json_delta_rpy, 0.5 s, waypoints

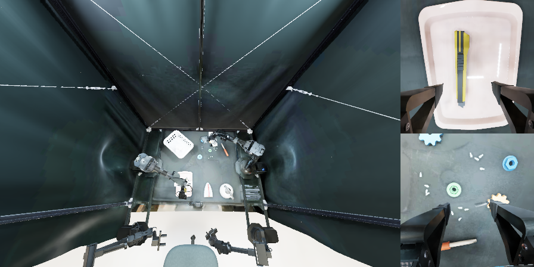R 211 -107 140, -6 24 -97, 97 25 0, 49. L -158 126 58, 1 2 -100, 2 100 2, 63. Camera -241 1 1259, 45 -1 -89, 1 -100 2

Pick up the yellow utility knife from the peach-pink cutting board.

{"right": {"position": {"x": -62.9, "y": -14.4, "z": -48.0}, "rotation": {"roll": -0.1, "pitch": 0.0, "yaw": 0.2}, "grip": 0.25}, "left": {"position": {"x": -3.0, "y": -3.3, "z": 6.2}, "rotation": {"roll": -1.0, "pitch": 0.6, "yaw": -0.4}}}
